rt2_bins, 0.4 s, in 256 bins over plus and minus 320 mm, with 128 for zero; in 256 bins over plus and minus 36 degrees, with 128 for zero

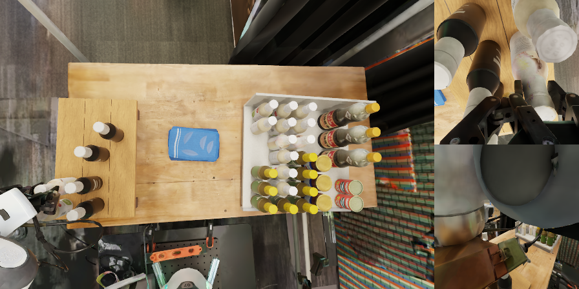R 400 350 241, 25 -6 -97, 26 97 0, 29. Camera 452 7 912, 8 -14 -99, -2 -99 14

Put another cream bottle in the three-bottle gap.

0 136 127 149 128 128 129 255
